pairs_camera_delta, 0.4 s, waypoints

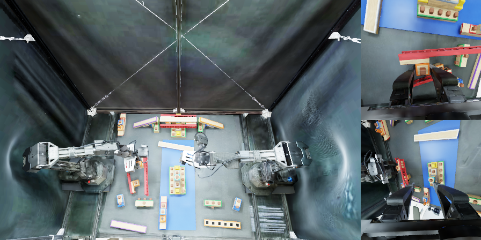R 22 206 1006, -49 21 85, 85 33 41, 45. L -230 250 1146, 37 52 77, 11 80 -59, 31. Camera 1233, 1 -45 -89

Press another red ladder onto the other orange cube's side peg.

R: position x=+3 y=+1 z=+3 rotation rx=-0.2 ry=+0.6 rz=+0.2 grip=+1 | L: position x=-59 y=-11 z=+56 rotation rx=+6.5 ry=-16.0 rz=-1.8 grip=-31
